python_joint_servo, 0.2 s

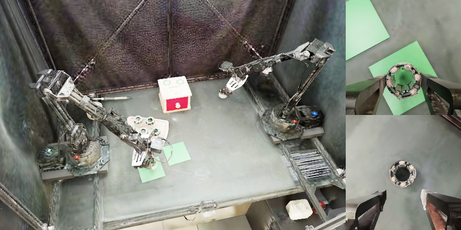R joints -54 -8 52 2 24 -2, 251 -283 63, 30 22 -93, 61 -80 1, 52. L joints -20 -10 57 1 19 0, -101 192 49, -14 -38 -92, -93 36 -1, 46. Camera -703 218 1040, 65 -13 -75, -20 -98 0
right.servo_j([-0.939, -0.143, 0.901, 0.026, 0.412, -0.035])
right.gripper.move(0.052)
left.servo_j([-0.344, -0.176, 1.002, 0.011, 0.325, -0.007])
left.gripper.move(0.046)

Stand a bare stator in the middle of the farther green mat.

right.gripper.move(0.053)
left.servo_j([-0.357, -0.143, 1.021, 0.010, 0.298, -0.012])
left.gripper.move(0.031)
